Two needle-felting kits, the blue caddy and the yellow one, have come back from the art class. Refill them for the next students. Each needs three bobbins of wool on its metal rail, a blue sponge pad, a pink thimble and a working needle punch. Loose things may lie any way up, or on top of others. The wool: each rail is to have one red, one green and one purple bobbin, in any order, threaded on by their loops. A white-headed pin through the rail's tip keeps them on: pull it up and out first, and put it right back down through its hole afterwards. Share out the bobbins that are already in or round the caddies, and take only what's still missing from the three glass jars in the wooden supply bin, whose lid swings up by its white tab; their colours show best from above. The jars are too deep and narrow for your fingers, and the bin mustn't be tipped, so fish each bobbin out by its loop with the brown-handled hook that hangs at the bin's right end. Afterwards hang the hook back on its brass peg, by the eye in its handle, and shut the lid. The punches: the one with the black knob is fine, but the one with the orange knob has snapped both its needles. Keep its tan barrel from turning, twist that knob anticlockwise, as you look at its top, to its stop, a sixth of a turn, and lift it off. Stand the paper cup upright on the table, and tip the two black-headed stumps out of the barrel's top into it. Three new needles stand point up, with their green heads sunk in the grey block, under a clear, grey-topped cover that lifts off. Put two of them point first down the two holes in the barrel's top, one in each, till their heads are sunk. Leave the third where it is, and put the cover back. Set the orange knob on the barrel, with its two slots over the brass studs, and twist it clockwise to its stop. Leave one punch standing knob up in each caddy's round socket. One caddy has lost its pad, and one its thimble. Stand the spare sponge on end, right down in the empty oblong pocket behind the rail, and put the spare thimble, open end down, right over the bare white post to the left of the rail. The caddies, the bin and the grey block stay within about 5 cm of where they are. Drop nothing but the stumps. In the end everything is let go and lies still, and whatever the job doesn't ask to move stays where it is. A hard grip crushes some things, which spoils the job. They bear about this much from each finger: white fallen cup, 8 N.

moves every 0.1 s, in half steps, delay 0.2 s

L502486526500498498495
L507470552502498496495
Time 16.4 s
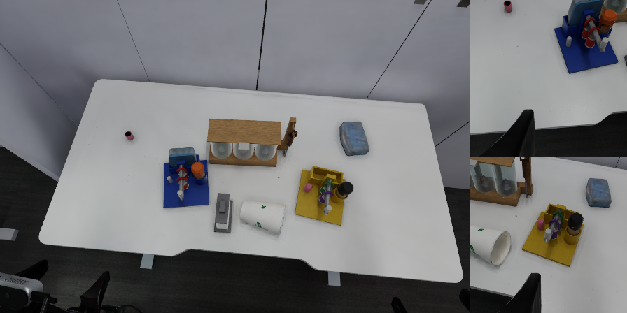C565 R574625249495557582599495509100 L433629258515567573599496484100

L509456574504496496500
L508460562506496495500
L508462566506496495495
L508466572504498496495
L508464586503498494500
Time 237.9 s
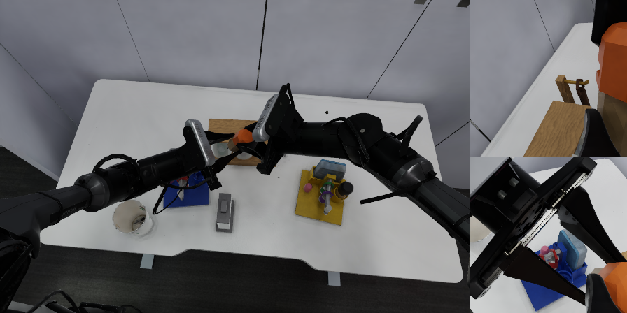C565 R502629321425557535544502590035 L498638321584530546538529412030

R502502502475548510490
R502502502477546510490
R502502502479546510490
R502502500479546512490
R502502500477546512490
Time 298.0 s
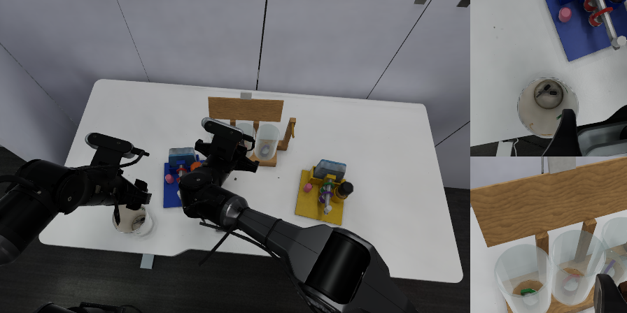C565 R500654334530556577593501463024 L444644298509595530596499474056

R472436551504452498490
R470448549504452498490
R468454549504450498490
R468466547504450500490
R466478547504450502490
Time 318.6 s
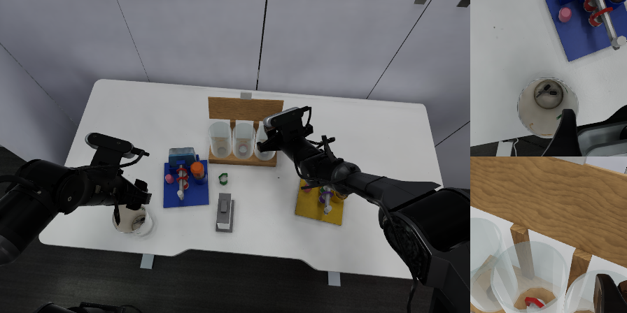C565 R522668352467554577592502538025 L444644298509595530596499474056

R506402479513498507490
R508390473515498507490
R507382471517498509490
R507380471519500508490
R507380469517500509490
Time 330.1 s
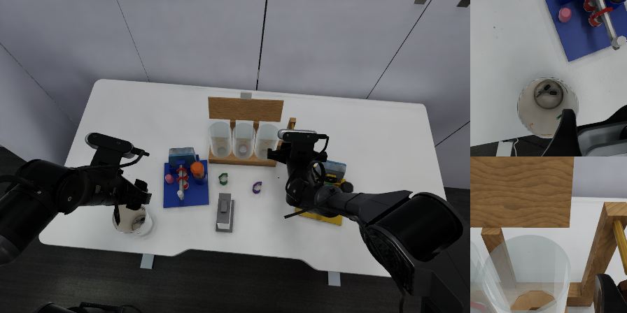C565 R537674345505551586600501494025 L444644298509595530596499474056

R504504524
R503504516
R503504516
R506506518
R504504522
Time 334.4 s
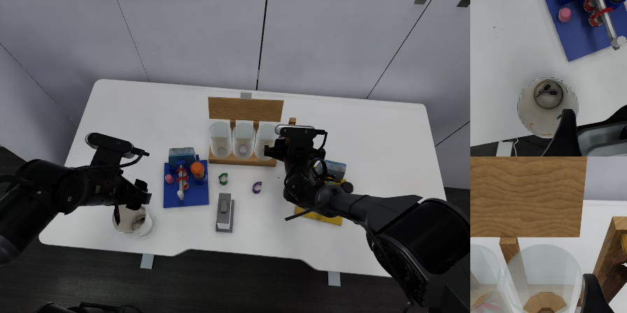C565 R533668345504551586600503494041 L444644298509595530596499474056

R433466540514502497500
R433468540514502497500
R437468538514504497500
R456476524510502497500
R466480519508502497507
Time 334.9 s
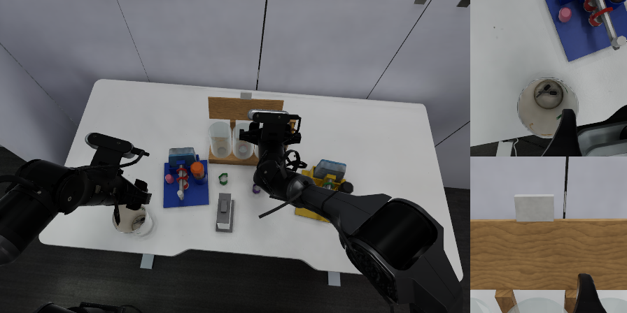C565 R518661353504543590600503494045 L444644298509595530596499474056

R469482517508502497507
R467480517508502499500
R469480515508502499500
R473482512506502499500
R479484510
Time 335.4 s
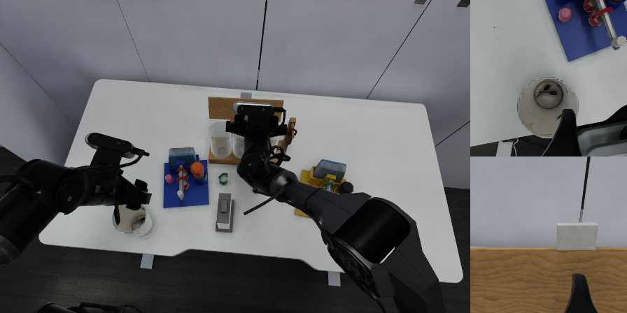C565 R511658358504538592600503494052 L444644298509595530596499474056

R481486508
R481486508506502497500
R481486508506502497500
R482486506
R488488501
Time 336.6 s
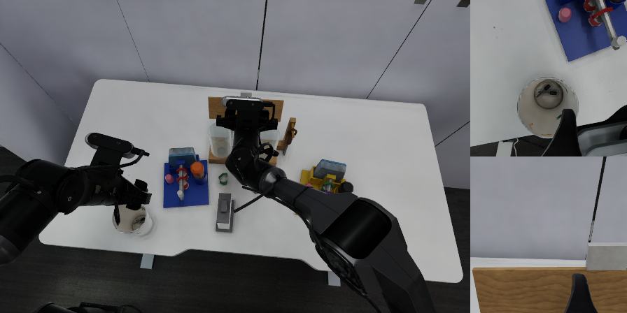C565 R506656361505536593600502493052 L444644298509595530596499474056

R496494500
R498494500
R498494500
R498494498
R498494500
R498494500
R498494498
R498494500
R498494500
R498494500
R498494500
R498494500
R498496498
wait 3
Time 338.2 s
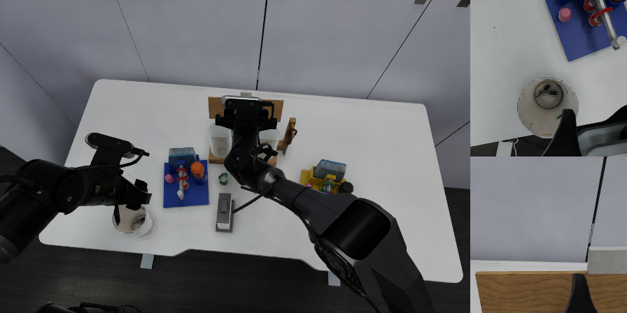C565 R506656361506535594600502493052 L444644298509595530596499474056

hold
R502504518
R503510532
R505514538
R509514535
R509512527
R506510524
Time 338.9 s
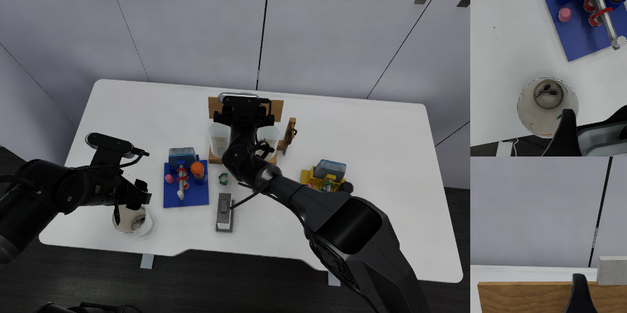C565 R505656364506534594600502493052 L444644298509595530596499474056

R502510522
R502510522
R502510522
R504510522
R504508520
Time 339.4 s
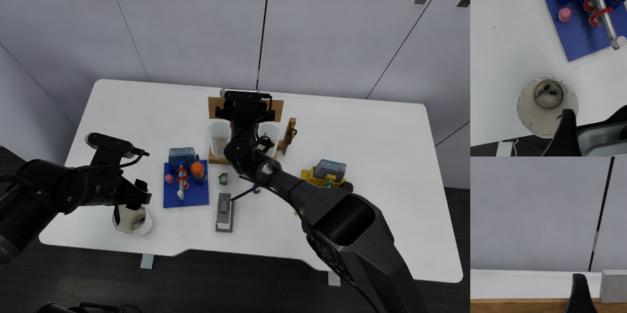C565 R506658369506534594600502493052 L444644298509595530596499474056

R503506514
R503504508
R501504506
R501504506
R500504504
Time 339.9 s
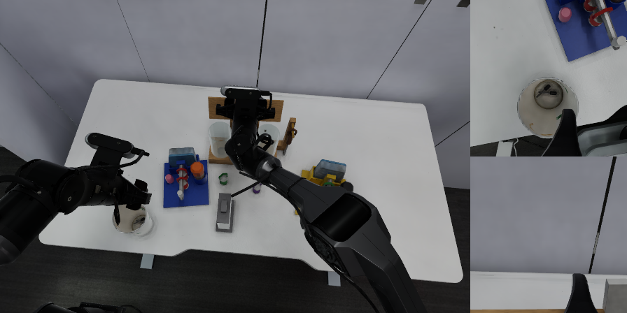C565 R506659371507534594600502492052 L444644298509595530596499474056

R500502504
R502502504
R502502504
R500502504
R500502504
R502502504
R502502504
R500502504
R500502504
R502502504
R502502504
R500502504
R500502504
R502502504
R502502504
R502502504
R500502504
R502502504
R502502504
R502502504
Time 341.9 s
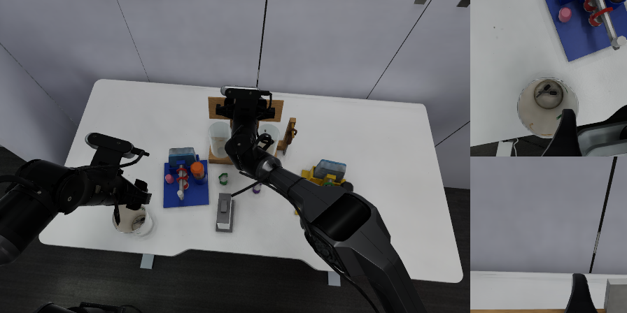C565 R506659371506534594600502493052 L444644298509595530596499474056

R502502504500498502495
R502502504500498502495
R500502502500498500492
R502502502498500500492
R502502502498500500492
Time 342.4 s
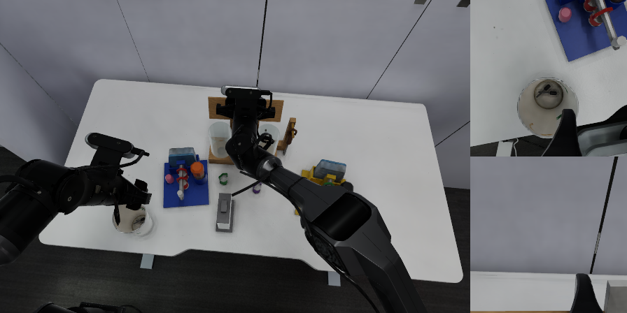C565 R506659371506534594600502493046 L444644298509595530596499474056

R500502502498500500492
R500500502500498500492
R500500502500498500492
R500500502500498502492
R502500502500500500492
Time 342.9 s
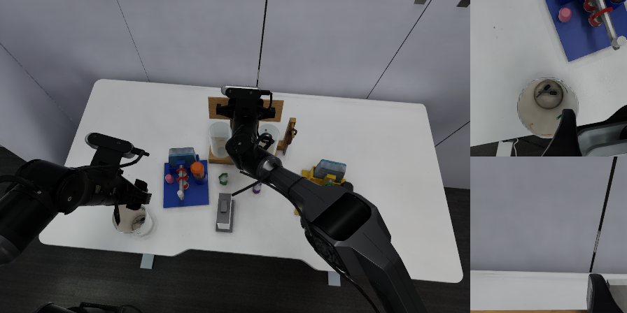C565 R506659371506535594600502493032 L444644298509595530596499474056

R502500502500500500495
R504500502500500500495
R504500502500500502506
hold
hold
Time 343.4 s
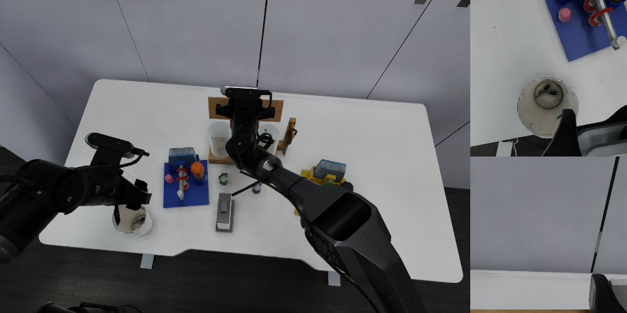C565 R506659371505535594600502494030 L444644298509595530596499474056

hold
hold
hold
hold
hold
hold
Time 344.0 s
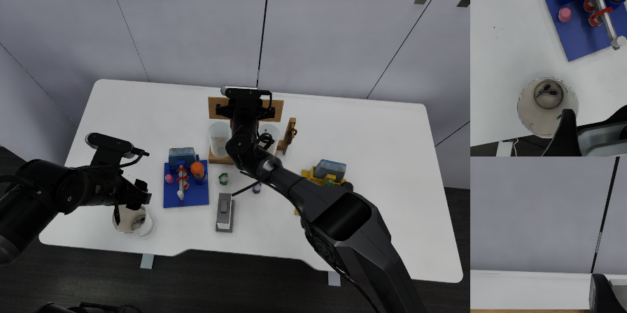C565 R506659371505535594600502494030 L444644298509595530596499474056

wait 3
R497496472496500500500
R495492442492500501500
R495492448494502501500
R496502438494504503500
R495508426492506503500
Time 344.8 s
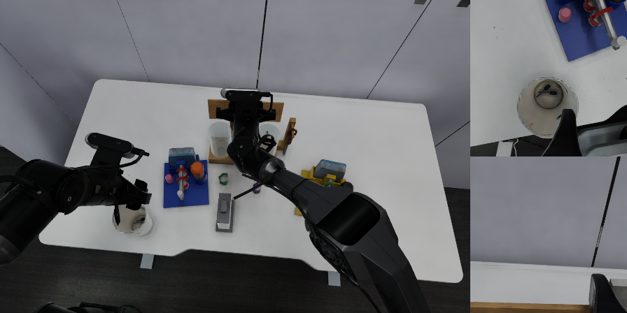C565 R505658367503537593600501496030 L444644298509595530596499474056

R498522414492506503500
R498534412490506503500
R497550420490506503500
R497562426490506501500
R499572440490506501500
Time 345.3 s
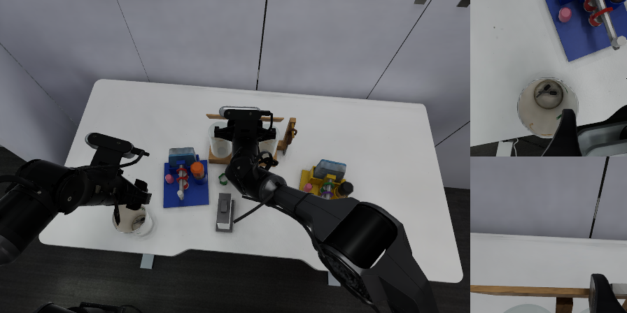C565 R505661353503543590600502496030 L444644298509595530596499474056

R499576450490504501500
R500570460490504501500
R501572468490504501500
R499576472488504499500
R500578474488502499500
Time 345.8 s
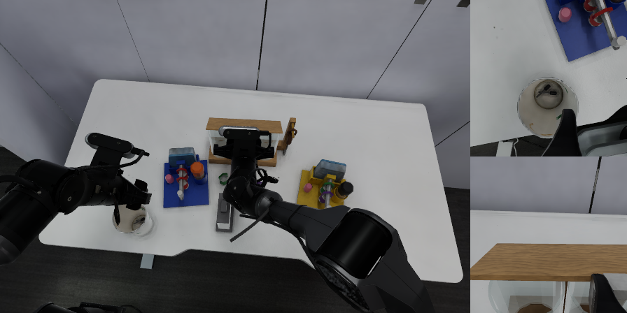C565 R504668345503545589600502495030 L444644298509595530596499474056

R498576476486500499500
R498566480488500499500
R501558486490500499500
R501552490492500499500
R501552490492500499500
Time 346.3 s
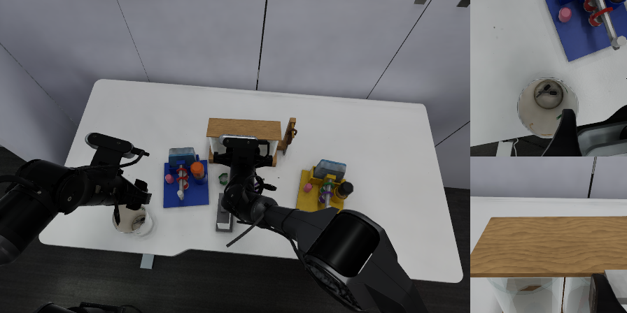C565 R504674343505547588600502493030 L444644298509595530596499474056

R501550492492500499500
R501548494494500497500
R501544494494498497500
R501538494494498497500
R501532494494500497500
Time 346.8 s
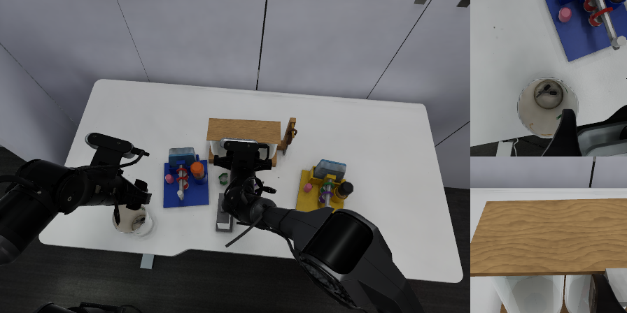C565 R504678342504548587600504493030 L444644298509595530596499474056

R501528494494500497500
R501526494495500494500
R501526494495500494500
R501524494496500496500
R501524494
R501524494
R501526494495500494500
R501524494495500494500
R501524494
R502516498496500496514 L470500505500486500500
R502508500496500496511 L441502509500472500500
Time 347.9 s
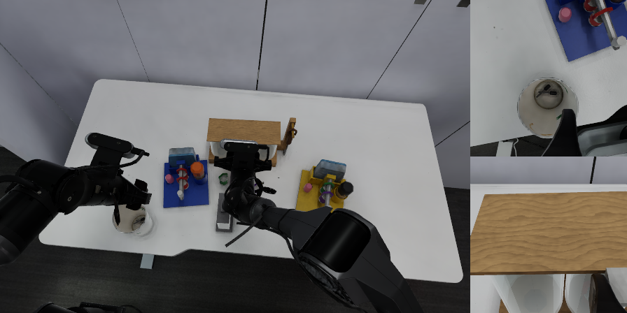C565 R504680342504549587600504493030 L444644298509595530596499474056

R500500500498500496506 L435500510500470500500
R498494502500498496511 L428500506500468500500
R494490503502498496512 L422502507498466498500
R492490501502498498506 L430502504498470498500
R488474475 L458502502500482498500
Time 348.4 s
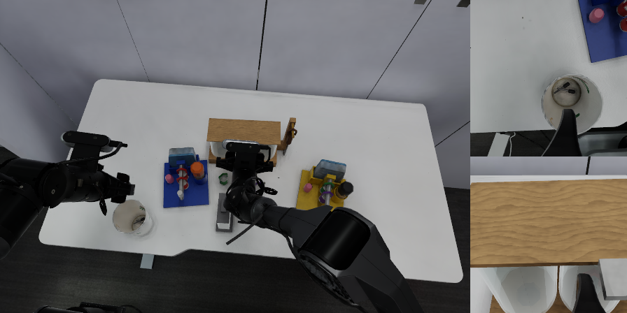C565 R506682342506552585600503492049 L433644300503595531600500491056

R484460451 L484502501500492498500
R472454432502488498500
R455456422502480496500
R441470429502468496500
R428482438500460496500
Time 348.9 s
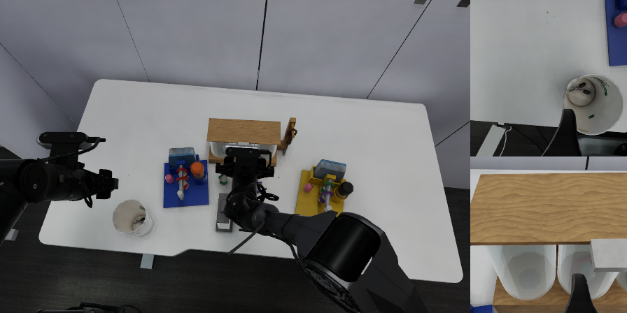C565 R505679335504554584600502494052 L426644300501595532600499501056

R421492443498454496495
R415496443495452494495
R414496441495450494493
R414496441496450496495
R416496441498450496495
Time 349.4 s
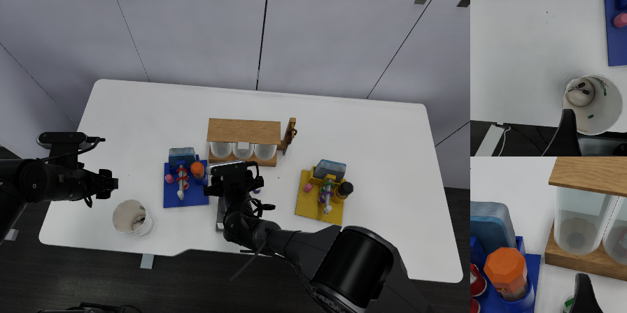C565 R493678324484557580598501519047 L426644300501595532600498502056

R416496441498450496500
R421496443498454496495
R427494448498458498500
R438492455500464498500
R453486470502476500500
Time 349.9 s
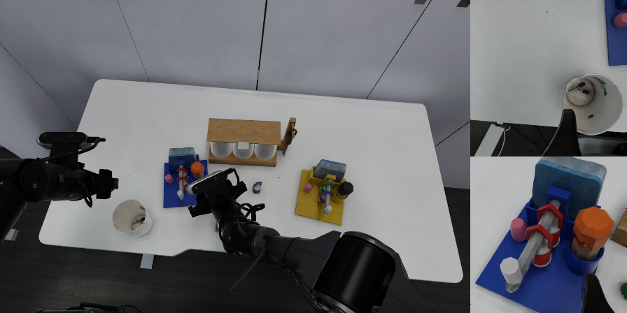C565 R480681314462563568588501548039 L426645301501595531600498502056

R458484476502480502500
R458482478502482502500
R456482478504482504500
R458482480504482502500
R460482482504484502500
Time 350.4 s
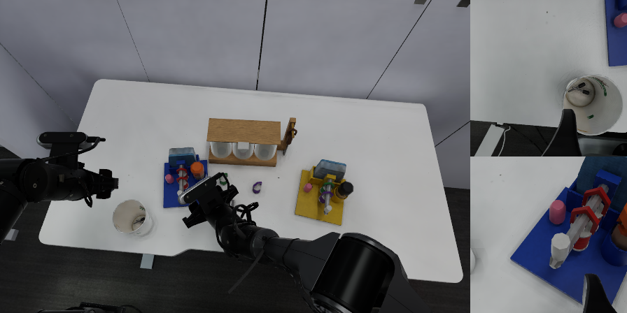C565 R474682309454566560580502560038 L426644301501595532600498502056

R462484481504484502500
R464486481504484502500
R466486481504486502500
R470486485504488502500
R475486490504492504500
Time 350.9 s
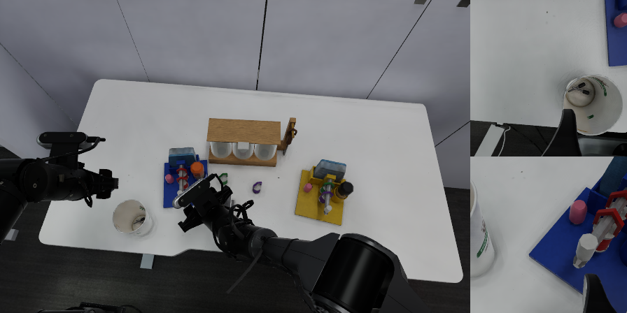C565 R471682307450566556575502566038 L426644301501595532600498502056

R477486492504494504500
R479486494506494503500
R481488494506496501500
R481488494506496501500
R481488494506496501500
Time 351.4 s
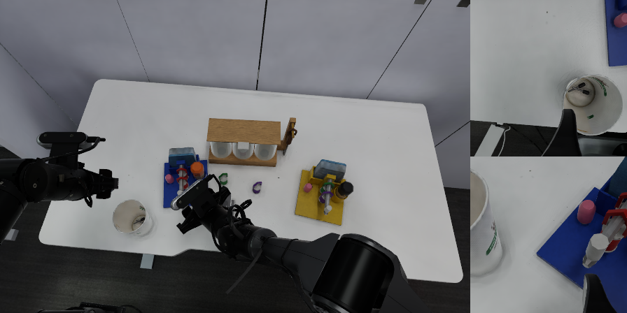C565 R469682306448566554574503567038 L426644301501595532600498502056

R481488494506496501500
R482486496506494501500
R482486496506494501500
R482486496506494501500
R482486496506496501500
R482486496506496501500
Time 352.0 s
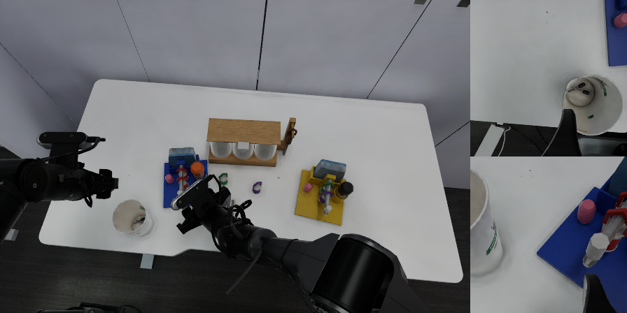C565 R470682306448566554574503567038 L426644301501595532600498502056

R482488496506496501500
R482488496506494501500
R481488494506494501500
R481488494506496501500
R482488496506496501500
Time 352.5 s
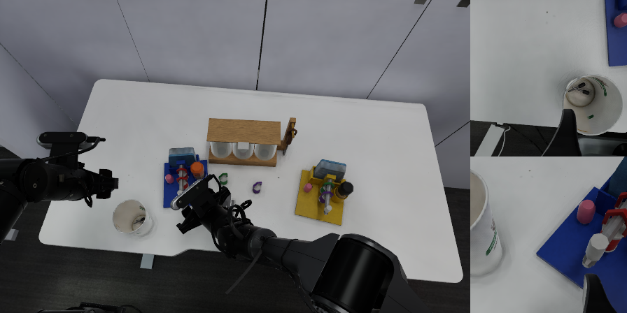C565 R469682306448566554574503567038 L426644301501595532600498502056

R481488494506496501500
R481488494506494501500
R481488494506494501500
R481488494506494501500
R482488496506496501500
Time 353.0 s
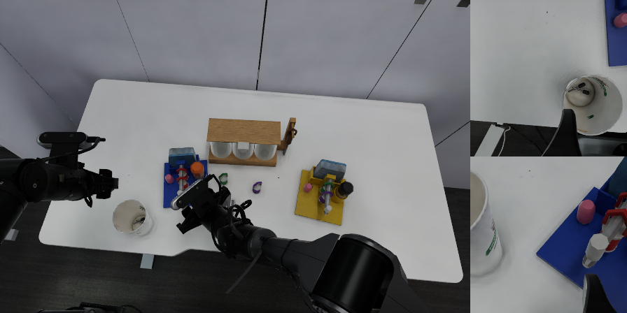C565 R469682306449566554574503567038 L426644301501595532600498502056

R482488496506496501500
R481488494506496501500
R481488494506494501500
R481488494506494501500
R476494502506496501500
R473500509506496501500
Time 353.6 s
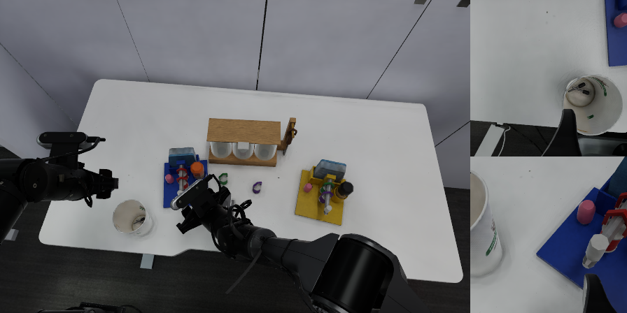C565 R469682306449566554574503567038 L426644301501595532600498502056

R471502511506496501500
R476498506506496501500
R478498506506496501500
R479498508506496501500
R475498508506496501500
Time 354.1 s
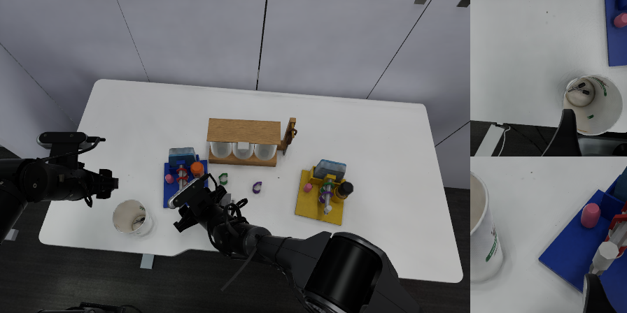C565 R467684307448566554574503567038 L426644301501595532600498502056

R475498508506496501500
R477498508506494501500
R482494506506496501500
R486492503504496502500
R486488501504496502500
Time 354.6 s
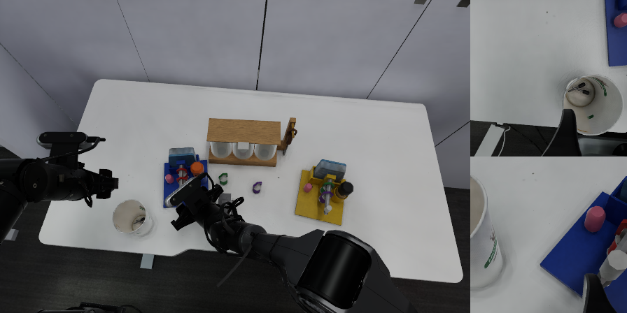C565 R465686309448566554574503568038 L426644301501595532600498502056

R484488501504496502500
R484488499506496501500
R486488499506496501500
R486488499506498501500
R486488499506498501500
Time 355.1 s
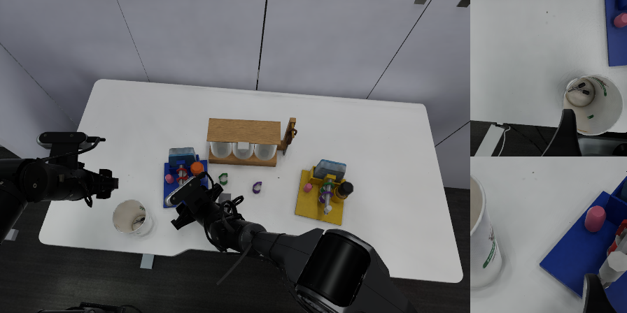C565 R465686309447566554573503568038 L426644301501595532600498502056

R486488499506498501500
R486488501506496501500
R486488501506496501500
R486486499506496501500
R486486499506496501500
R486488499506496501500
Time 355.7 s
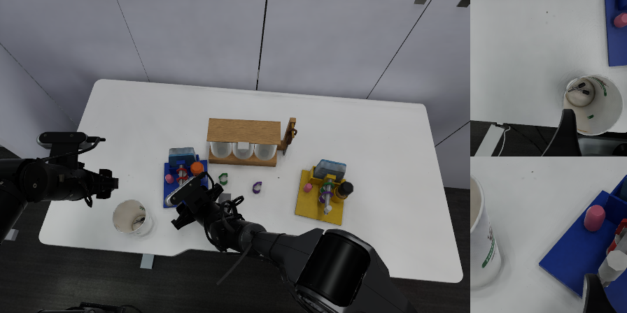C565 R465686309448566554573503568038 L426644301501595532600498502056

R486486499506496501500
R486486499506496501500
R486486499506496501500
R486486499506496501500
R486486499506496501500
R486488499506498501500
R488488501506498501500
R488488501506498501500
R490490501
R490490501
R490490501
R490490501
R490490501
R480492504506498501500
R476498504506496501500
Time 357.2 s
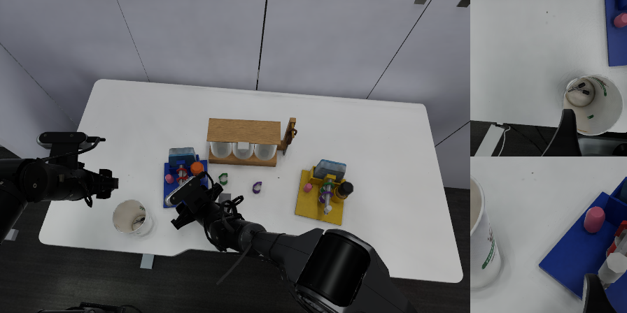C565 R465686309448566554573503568038 L426644301501595532600498502056

R474502504
R478504502
R480504504
R484506505
R486508505
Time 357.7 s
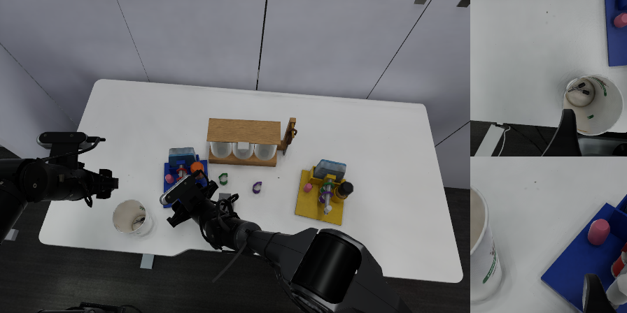C565 R461686311446564555572501569038 L426644301501595532600498502056

R490508503
R494506501
R498504498
hold
hold
